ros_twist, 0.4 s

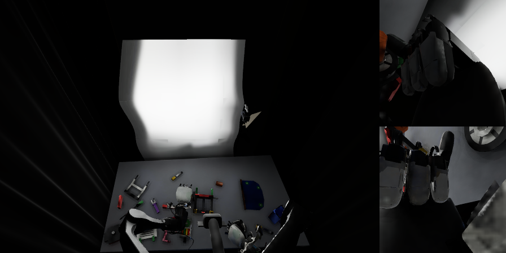R 254 -237 42, 41 -29 -86, -59 -81 0, 69, tips 28 124 76, 31 29 84, 25 75 10, 40 75 -2, 55 74 -18. L 462 59 29, 29 -65 -70, 90 -7 43, 19, tips 35 -96 68, 35 -50 70, 16 -73 11, 31 -72 -4, 44 -72 -18. Camera -56 55 1193, 70 -2 -71, -4 -100 -2

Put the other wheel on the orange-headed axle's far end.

right_twist: {linear: {x: 0.011, y: -0.008, z: -0.035}, angular: {x: 0.00, y: 0.00, z: 0.00}}
right_gripper: {position: 0.075}
right_thumb: {thumb_x: 0.000, thumb_y: 0.000, thumb_z: 0.000}
right_index: {index_x: 0.000, index_y: 0.000, index_z: 0.000}
right_middle: {middle_x: 0.000, middle_y: 0.000, middle_z: 0.000}
right_ring: {ring_x: 0.000, ring_y: 0.000, ring_z: 0.000}
right_little: {little_x: 0.000, little_y: 0.000, little_z: 0.000}
left_twist: {linear: {x: 0.000, y: 0.000, z: 0.000}, angular: {x: 0.00, y: 0.00, z: 0.00}}
left_gripper: {position: 0.000}
left_thumb: {thumb_x: 0.000, thumb_y: 0.000, thumb_z: 0.000}
left_index: {index_x: 0.000, index_y: 0.000, index_z: 0.000}
left_middle: {middle_x: 0.000, middle_y: 0.000, middle_z: 0.000}
left_ring: {ring_x: 0.000, ring_y: 0.000, ring_z: 0.000}
left_little: {little_x: 0.000, little_y: 0.000, little_z: 0.000}
